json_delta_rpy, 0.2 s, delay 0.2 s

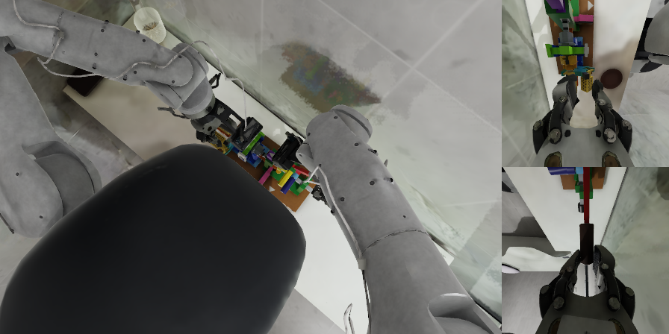R 347 -114 237, 3 -25 -97, 100 6 2, 23. L 287 163 155, 2 -34 -94, -100 -5 0, 25. Camera 156 -38 994, 14 12 -98, 65 -76 0

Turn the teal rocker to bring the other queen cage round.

{"right": {"position": {"x": 0.0, "y": 0.0, "z": 0.5}, "rotation": {"roll": 0.2, "pitch": 0.1, "yaw": -0.1}, "grip": 0.11}, "left": {"grip": 0.20}}
